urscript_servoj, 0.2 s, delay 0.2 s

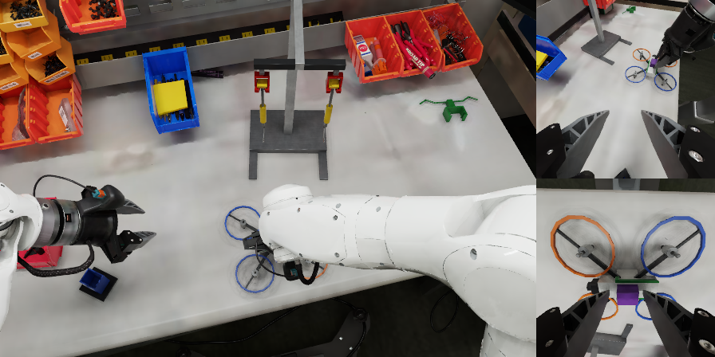R joints 63 -95 -55 -111 27 -16 31, 396 0 60, 28 1 -96, -2 100 0, 48. L joints 0 -13 -18 -92 -36 36 -83, 432 246 169, 18 -59 -79, -95 -30 1, 46. Camera 85 87 916, 46 -10 -88, -22 -98 0
servoj([1.0954, -1.6619, -0.9610, -1.9329, 0.4702, -0.2834, 0.5472]) # right
rq_move(102) # right
servoj([0.0067, -0.2337, -0.3198, -1.6075, -0.6212, 0.6263, -1.4501]) # left
rq_move(106) # left

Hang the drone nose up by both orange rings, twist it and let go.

servoj([1.1932, -1.5740, -0.9625, -1.9405, 0.5759, -0.3624, 0.6260]) # right
rq_move(92) # right
rq_move(105) # left
